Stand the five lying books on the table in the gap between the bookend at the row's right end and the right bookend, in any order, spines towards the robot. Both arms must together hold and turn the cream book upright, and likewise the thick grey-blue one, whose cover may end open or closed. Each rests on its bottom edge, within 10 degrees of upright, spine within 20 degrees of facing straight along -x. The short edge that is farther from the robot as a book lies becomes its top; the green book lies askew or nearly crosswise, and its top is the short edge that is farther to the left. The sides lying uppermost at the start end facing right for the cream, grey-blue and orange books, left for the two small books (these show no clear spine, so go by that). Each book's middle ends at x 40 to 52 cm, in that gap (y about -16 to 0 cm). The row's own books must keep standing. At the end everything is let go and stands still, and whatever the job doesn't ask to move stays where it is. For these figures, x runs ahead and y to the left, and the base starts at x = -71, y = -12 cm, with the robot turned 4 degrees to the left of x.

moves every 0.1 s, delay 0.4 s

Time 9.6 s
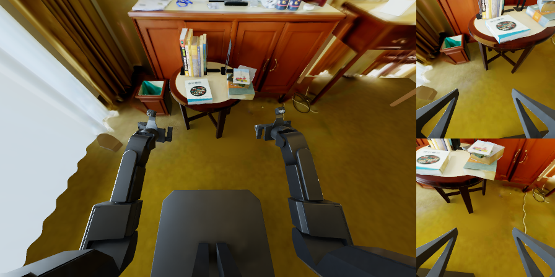C560 R572615331493559580599492514098e590605218 L445619329508557582598509485099e427605214

R489443462502488502500 L503456453501512499500
R491449465502489500496 L502457453501512500500
R490454469502490500500 L501458452501512500500
R494467478502494500500e530479499 L502462457501511501500
R496476486503496500500e530479499 L502467461500509502500
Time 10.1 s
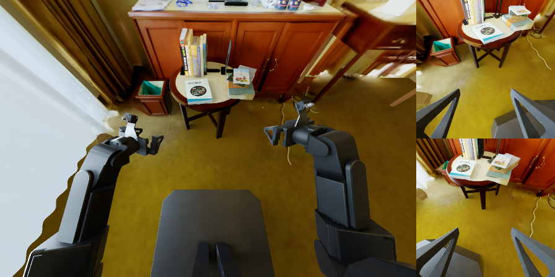C560 R567591311473562574594500534095e601600211 L445601307526558577594503467094e414596198

R496489491501496499500 L504475473500507500500
R495496495 L504482480501505501500
R495498497e509492499 L504490489501503501500e499494493
R496498498e509492499 L504494493e501498497
R496500496 L504495497
